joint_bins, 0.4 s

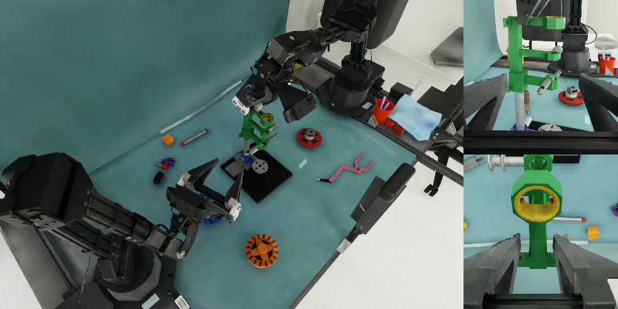R joints 3 28 -43 -17 106 -90, 38 10 264, 28 -2 -96, 5 100 -1, 26. L joints -40 -14 77 -53 -84 22, -29 174 218, 24 -96 17, -97 -24 0, 62. Camera -332 450 824, 43 -42 -80, -69 -72 0

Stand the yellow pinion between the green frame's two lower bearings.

128 143 80 122 161 123 104 128 128 128 128 128 128 241
